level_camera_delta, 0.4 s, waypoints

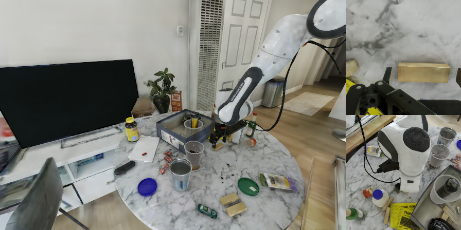R 265 542 676, 2 100 -1, -83 1 -56, 88. Camera 567, -1 44 90, 100 3 0

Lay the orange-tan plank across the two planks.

R495517504501501501499
